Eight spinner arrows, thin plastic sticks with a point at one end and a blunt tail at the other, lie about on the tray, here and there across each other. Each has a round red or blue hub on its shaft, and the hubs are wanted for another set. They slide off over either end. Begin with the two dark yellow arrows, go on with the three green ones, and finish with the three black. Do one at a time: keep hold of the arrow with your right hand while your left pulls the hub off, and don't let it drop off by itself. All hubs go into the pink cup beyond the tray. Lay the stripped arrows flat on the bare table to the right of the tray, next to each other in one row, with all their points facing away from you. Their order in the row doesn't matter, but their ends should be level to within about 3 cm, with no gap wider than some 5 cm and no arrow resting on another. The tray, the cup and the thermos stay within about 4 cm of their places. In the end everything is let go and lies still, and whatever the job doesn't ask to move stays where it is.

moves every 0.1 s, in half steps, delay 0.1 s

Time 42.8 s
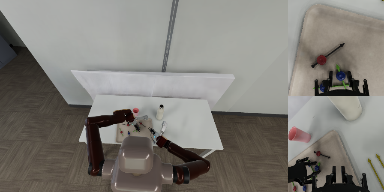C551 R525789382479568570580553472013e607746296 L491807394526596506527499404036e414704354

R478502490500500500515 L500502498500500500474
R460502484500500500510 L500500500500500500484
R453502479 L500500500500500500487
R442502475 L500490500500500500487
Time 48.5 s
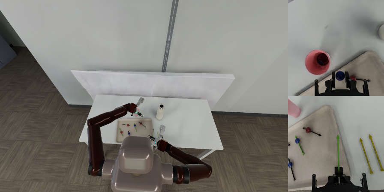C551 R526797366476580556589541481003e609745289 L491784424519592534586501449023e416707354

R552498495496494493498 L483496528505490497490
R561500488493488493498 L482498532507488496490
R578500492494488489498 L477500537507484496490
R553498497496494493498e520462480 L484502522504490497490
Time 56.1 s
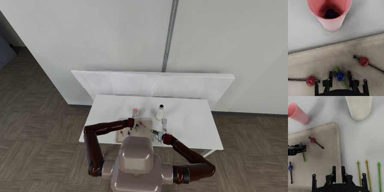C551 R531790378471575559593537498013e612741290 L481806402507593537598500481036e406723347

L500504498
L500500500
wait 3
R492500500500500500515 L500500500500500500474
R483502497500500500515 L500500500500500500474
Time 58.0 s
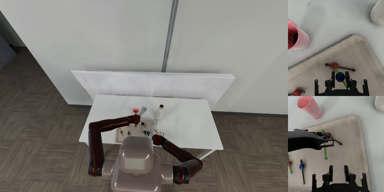C551 R510792378470576558593537499028e597754300 L502796402519593533587500451025e416720352

R491502506 L523492501500512500490
R492504510 L515492501
R491506514 L520490498502504500490
R491506516 L522490498
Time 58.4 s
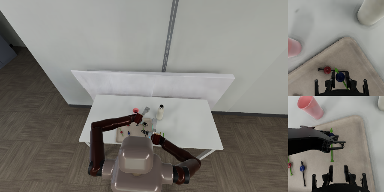C551 R509793380470576558593537499028e596755301 L506795402520593532584500446025e419720353

R492504512 L518490498500504500490
R495502507 L512492500
R495502507 L506492499e502510498
R496504511 L505492495e499512496
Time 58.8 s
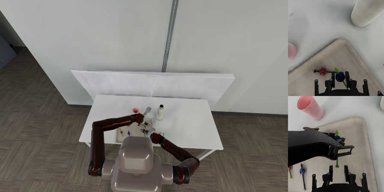C551 R508794382471576558593537499028e594755303 L509793401521593531583500444025e421720354

R497506513e500494512 L508494488
R497506515e501494514 L508494488
R498502509 L507496493
L504496497
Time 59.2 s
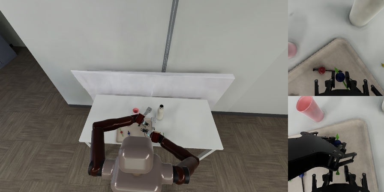C551 R508795385471575559593537499028e594755304 L510792400521593531583500444025e421721354

hold
hold
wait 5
R500500500500500502473
R500500500500500502473
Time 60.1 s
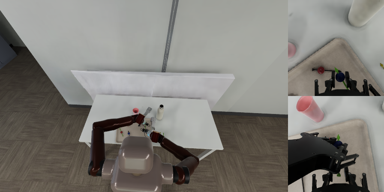C551 R507795384470575559593537499022e594755305 L510792399521593531583500444025e421721354

R500500500500500500485
hold
hold
hold
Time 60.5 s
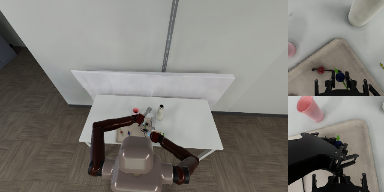C551 R507795384470575559593538499003e594755305 L510792399521593531583500444025e421721354

L502500520
L502498540
L502494559
L503490563
R520502490 L496488560
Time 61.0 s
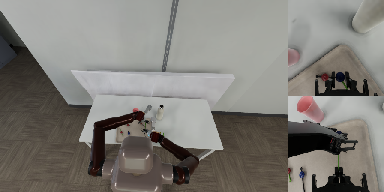C551 R507795385470575559593538499003e594754304 L511792407521593531583500444025e424720355

R541504481498500498498 L487486556502496500490
R562506475 L473482546504494499490
R568502472495502497498 L467478537504494499490
R566504472493502497498 L464478534504494499490
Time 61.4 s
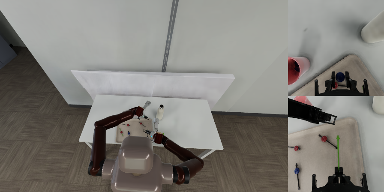C551 R516795381470576558593537498003e601751299 L507789417521592533584500446025e425718355

R564502475495500497498 L463478530504494497490
R568504472493500495498 L461478528504492497490
R570506471493500495498 L461478526504490499490
R570504473493500495498 L462478526506490499490
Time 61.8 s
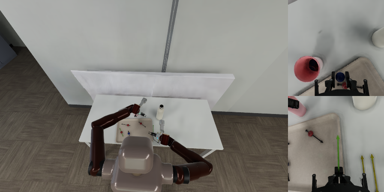C551 R529796375472579554593535497003e610743292 L499785424520591536587500451025e420716355

R572504471491502494498 L462478526505490497490
R570502471493502495498 L462478526505490497490
R570504471493500495498 L466482523505490497490
R573508469491500494498 L468488521506490499490
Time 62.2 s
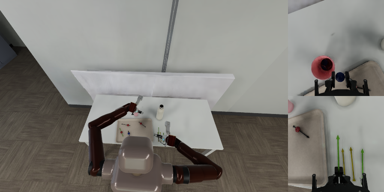C551 R542796369474583549594533495003e618732285 L491781429519589541591500458025e416715353

R566508474493502493498 L470490521506490499490
R559512478493502495498 L475496517504492497490
R547516480493500497498 L477502515504492497490
R544516485495500495498 L480508512504494499490
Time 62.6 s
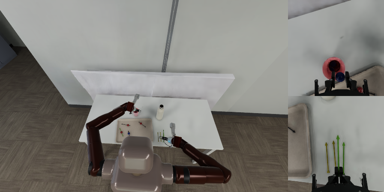C551 R554798364476586545595530493003e622721280 L485780433517587545593500464025e412715352

R527510490 L489506506
R519514494 L496510501500498500490
R517518494 L496514503
R519520494496502499498 L495516503
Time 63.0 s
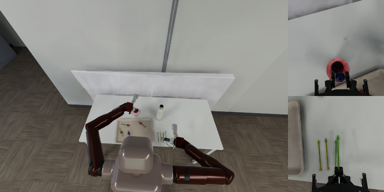C551 R559801362477587544596529493003e623717278 L483781434517587547594500467025e411716352

R515518495 L496514501500498500490
R510516498 L500514500
R506518499 L500516498
R504518499 L500518498
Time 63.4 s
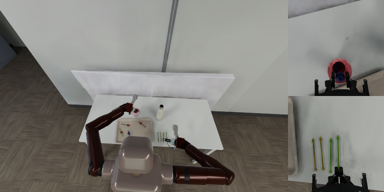C551 R560804361477588542596528492003e623717277 L482783435516587547595500468025e411717351

R504516499 L500518498
R504510499 L500512500
R504504499 L502506500
hold
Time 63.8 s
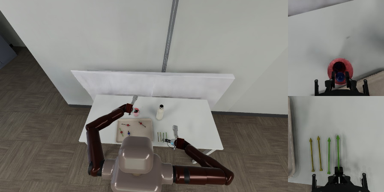C551 R560806361477588542596528492003e623718278 L482786435516587547595500468025e412718351

hold
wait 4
R502502502500500498514 L500500500500500500514
R500502500500500498510 L500500500500500500506
R498500500500500500507
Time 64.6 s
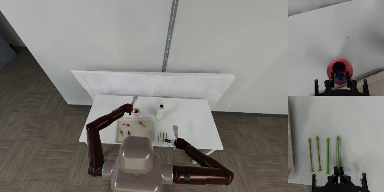C551 R561806361478588542596528492009e623718278 L482786435516587547595500467030e412718351

hold
hold
hold
hold
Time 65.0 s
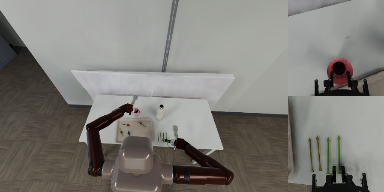C551 R561806361478588542596528492013e623718278 L482786435516587547595500467031e411717351

R500480502 L500474498
R500460500500498500500 L500448498
R490458510502486502500 L483456477
R479470517502476502500 L466484454502498500500
R480478520502478502500 L462502446
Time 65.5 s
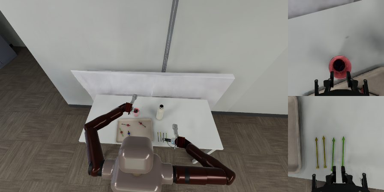C551 R558800362473588540596529501013e623717278 L478780430515587548595501469031e407716349

R477480525501478504500 L470510443500496500500
R473484526501476504500 L466516442500492500500
R472484530503476504500 L465520440500492498500e454522463
R469486529503474504500 L463520440500490498500e457520462
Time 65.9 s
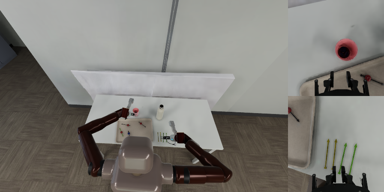C551 R553797366465587534593531518013e621722282 L471783419513586549596501473031e397717343

R467486529503474504500 L463520440500488498500
R469488529501476504500 L465518440498488500500
R469488527501476504500 L463520438498488500500
R469488527501476504500 L463522438500488500500
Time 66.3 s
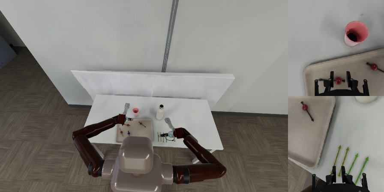C551 R547794370458586528588532534013e619727288 L464786409509586549598500482031e389720336

R469488527501476504500 L461522441500486500500
R471490526501474504500 L463522438498486500500
R470490524500472502500e488486553 L463522438498486500500
R476492521500476502500e492474553 L466522444498488500500
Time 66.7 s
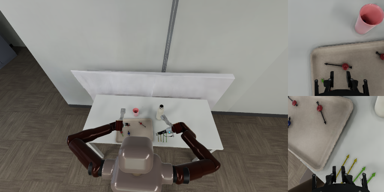C551 R541793375451585520579535550013e615731297 L456790397504586550600500492031e383721329

R479490525502472502500 L469524447498486500500
R478490521501468504500 L470524453500486500500
R483492516498478502500 L481518465500492500500
R487494517500478502500 L485520475498492500500
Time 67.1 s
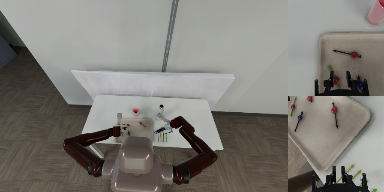C551 R536791378446583509566536566013e613727307 L450795388499586550600500502031e379721323

R482496514501472504500e485462548 L485522478498492500500e498494498
R488496513500478502500e488464541 L488518482e498492500
R497496513502478500500 L494514493500498502500
R492496512500474502500 L498514498
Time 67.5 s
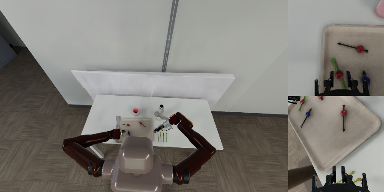C551 R533790380443582500553537576013e610721315 L448799384497587550600500506031e378721322

R492496510500476502500 L497518496
R492498510500476502500 L498510498
R492498510500470502500
R494498509500476502500
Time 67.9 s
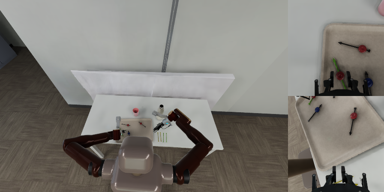C551 R530789382442581486533538587013e605718323 L448801383496587550600500507031e379721322

R494498511500482502500
R493498507500478502500 Le502488508
R495498505500486500500e480482522 Le502488508
R499500504e494486509
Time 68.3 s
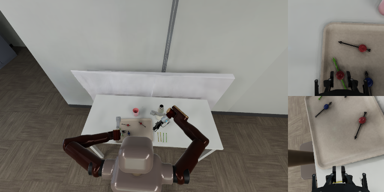C551 R529788383443580479521538590013e601717328 L448801383496587550600500507031e379721323

R505502503
hold
hold
hold
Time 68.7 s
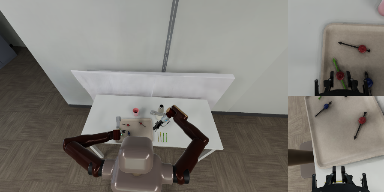C551 R529788383444580479521538590013e600715329 L448801383496587550600500507031e379720323

hold
hold
L502506498494496499506
L502512498485494499506
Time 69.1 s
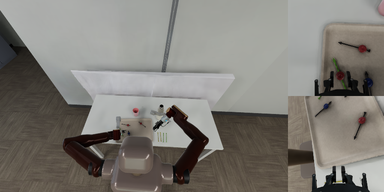C551 R529789383444580479521538590013e600715329 L448802383496587549600500507031e379720323

L501506504489498498500
L499504506491498498500
L498510500485496499500
L499506504490496500500
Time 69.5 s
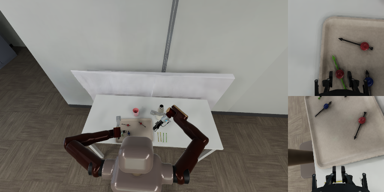C551 R529789383444580479521538590013e600715329 L448804382496592538599500510036e380720325

L499506506
L498512502
L498510500e504492507
L498508498e502490508
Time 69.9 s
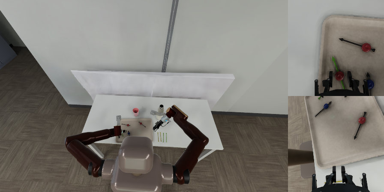C551 R529789383444580479521538590013e600715329 L448806383496593537599500511036e381720326

L498504502
L498504500
L498504500
L498504500
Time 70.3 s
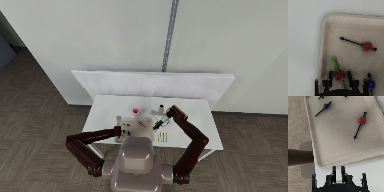C551 R529789383444580479521538590013e600715329 L448807383496593537599500511036e382719327

L500506500
L500504498
L500500500
hold
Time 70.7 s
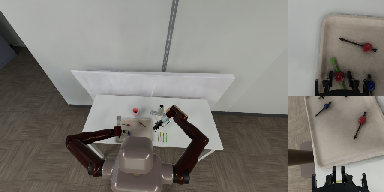C551 R529789383444580479521538590013e601715329 L448807383496593537599500511036e382720327

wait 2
R496500499502512502516 L500500500500500500474
R491502498505522503516 L500500500500500500474
R488504490505530503510 L500500500500500500483
R483504489505536503500 L500500500500500500487
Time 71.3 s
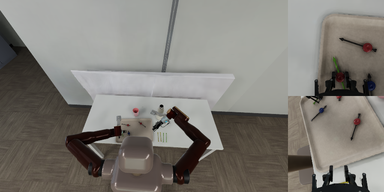C551 R528789384441580488531536588027e604717325 L448807383496593537599500511023e382719327

R481504486505536505500 L500488500500500500487
R479506486505536505500 L500476500500500500487
R476506484505536505500 L524464509502504500490
R474506481505536505500 L548462517502506500490
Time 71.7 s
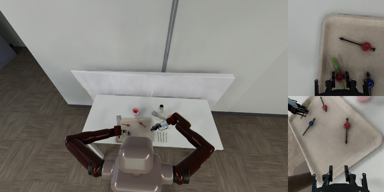C551 R524789384439578512556532576028e610724314 L449803383496593536599501511023e383719329

R476508481503530505500 L570470520502512498490
R478508482503526504500 L570480524502516500490
R481506486503524504500 L568486523502516500490
R476504484503522504500 L568486523502518500490
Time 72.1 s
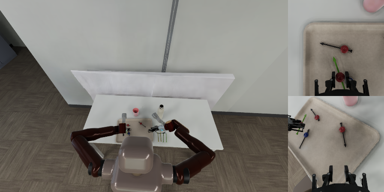C551 R519790382441576528571532563028e612730307 L464799387500593537600500500023e390719336

R479506486503524504500 L568488521500522500490
R476504484503524504500 L568488521500522500490e542488536
R476506484503524504500 L568486523502522500490e542488534
R474504485503524504500 L566488523502524500490
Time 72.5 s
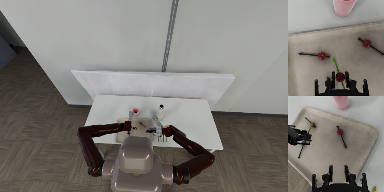C551 R516791381446574540580531551028e611733304 L476797390506593537599500486023e398719343

R476506484503524504500 L566490521502524500490
R475506487503524505500 L566488523502524500490
R475506487503524505500 L568486523500526500490
R477506486503522504500 L562486522502524500490
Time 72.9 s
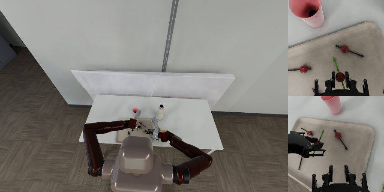C551 R512791380453571552588532536028e609739303 L490796393512593535594500467023e407718349

R475506489503528504500 L562488522502524500490
R474508491505534503500 L562490522500526500490
R472508492505534505500 L553488520502522500490
R474508495504536507500 L540490518502516500490e530512508
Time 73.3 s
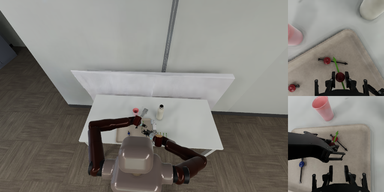C551 R509792380465567565593532516028e602747303 L503794397519593532587499450023e416717353

R480508504503536505500 L533492514500508500490e527518505
R485510507503536505500 L530496508
R492508510505536505500 L517498505
R495508507503536504500e432548487 L504500501
